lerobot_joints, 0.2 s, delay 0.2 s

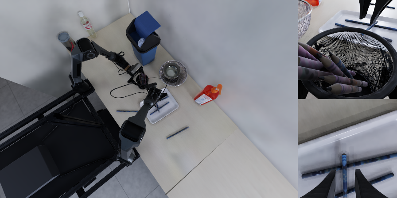R joints 36 114 -79 -2 51 -39, 370 -115 64, 13 3 -99, 91 -40 11, 25. L joints -5 122 -57 81 -60 -28, 373 64 67, 23 -88 -41, -97 -26 0, 86. Camera 191 -265 911, 16 21 -97, 79 -61 0
{"right_j1.pos": 35.9, "right_j2.pos": 114.0, "right_j3.pos": -79.5, "right_j4.pos": -1.6, "right_j5.pos": 51.0, "right_j6.pos": -38.9, "right_grip.pos": 25, "left_j1.pos": -4.8, "left_j2.pos": 122.5, "left_j3.pos": -56.6, "left_j4.pos": 81.2, "left_j5.pos": -59.5, "left_j6.pos": -28.5, "left_grip.pos": 86}

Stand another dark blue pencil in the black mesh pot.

{"right_j1.pos": 34.6, "right_j2.pos": 119.7, "right_j3.pos": -87.9, "right_j4.pos": 0.7, "right_j5.pos": 61.1, "right_j6.pos": -43.3, "right_grip.pos": 26, "left_j1.pos": -4.8, "left_j2.pos": 122.5, "left_j3.pos": -56.6, "left_j4.pos": 81.2, "left_j5.pos": -59.5, "left_j6.pos": -28.5, "left_grip.pos": 70}
